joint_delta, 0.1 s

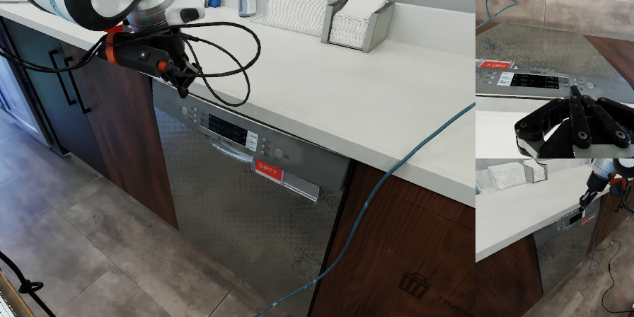R joints 11 7 -3 -146 10 172 -8, 529 72 16, 30 8 -95, -14 99 4, 0. Camera 121 -417 337, 60 49 -63, 63 -78 -1

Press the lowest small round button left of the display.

R563565471498488605559501
